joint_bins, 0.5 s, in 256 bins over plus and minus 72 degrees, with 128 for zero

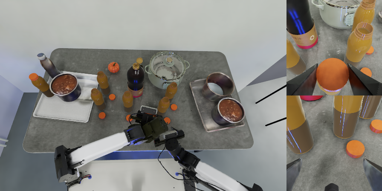R joints 49 43 12 -7 29 21, 224 -176 73, 80 20 -57, 24 -97 -1, 88. L joints -68 104 97 -46 -41 -40, 275 -82 231, 76 -19 -63, -24 -97 -1, 41. Camera 6 0 949, 45 -6 -89, -3 -100 5

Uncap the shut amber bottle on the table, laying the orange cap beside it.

126 127 128 127 126 127 254 121 104 79 161 137 141 0
